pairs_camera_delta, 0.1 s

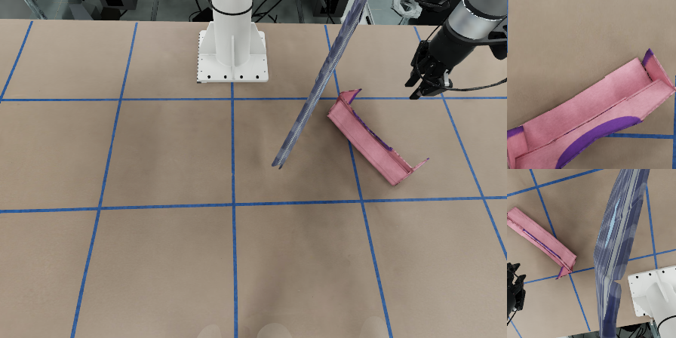R 154 -259 290, 5 -1 100, -97 -22 5, 11. L 392 -195 674, -5 41 91, 4 91 -41, 37. Camera 809, 5 -41 -91

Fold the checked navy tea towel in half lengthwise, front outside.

R: position x=+0 y=+0 z=+0 grip=-11 | L: position x=+0 y=+0 z=+0
